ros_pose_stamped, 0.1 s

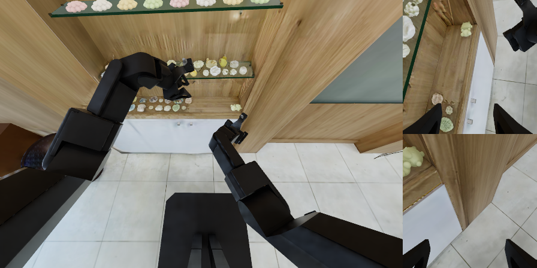R 568 -164 133, 55 -53 -64, -70 -72 0, 73. L 599 82 373, 35 -59 -73, -93 -18 -31, 49. Base. Camera 218 25 716, 49 1 -87, 1 -100 0
right_pose: {position: {x: 0.5684, y: -0.1639, z: 0.1325}, orientation: {x: 0.840, y: -0.340, z: 0.392, w: 0.158}}
right_gripper: {position: 0.0731}
left_pose: {position: {x: 0.5991, y: 0.0823, z: 0.3734}, orientation: {x: 0.681, y: -0.632, z: 0.356, w: 0.103}}
left_gripper: {position: 0.0494}
base: {forward: 0.0000, left: 0.0000, turn_left: 0.000}

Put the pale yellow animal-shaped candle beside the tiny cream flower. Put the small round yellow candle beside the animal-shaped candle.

right_pose: {position: {x: 0.5683, y: -0.1639, z: 0.1325}, orientation: {x: 0.840, y: -0.340, z: 0.392, w: 0.157}}
right_gripper: {position: 0.0737}
left_pose: {position: {x: 0.5989, y: 0.0823, z: 0.3732}, orientation: {x: 0.681, y: -0.631, z: 0.355, w: 0.104}}
left_gripper: {position: 0.0492}
base: {forward: 0.0099, left: 0.0014, turn_left: 0.002}
